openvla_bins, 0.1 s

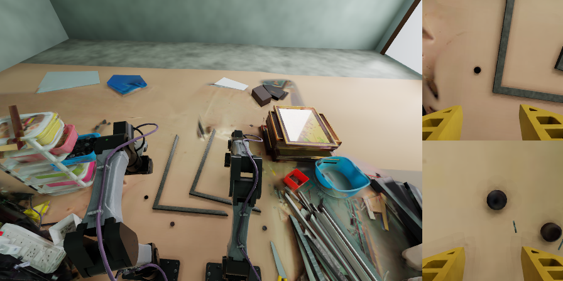R 119 139 952, 0 51 86, 99 11 -6, 42. L -272 116 687, -4 43 90, 100 -4 7, 41. Camera 813, 1 -70 -71

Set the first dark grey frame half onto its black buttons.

107 130 125 121 129 131 116 128 128 128 128 128 128 115
